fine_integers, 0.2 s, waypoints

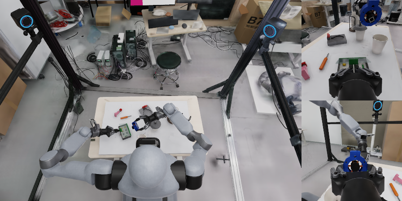R 411 107 195, -34 90 -28, 93 36 1, 76. L 429 250 69, 29 -78 -55, -94 -35 1, 4. Camera -157 -11 1459, 54 0 -84, -1 -100 0
41113,10676,19504,-11001,-16018,-8301,7594,42863,25049,6876,19487,-13516,10402,371

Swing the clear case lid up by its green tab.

41158,10688,19500,-11002,-16013,-8292,3527,43611,23221,9162,19230,-13572,10783,268
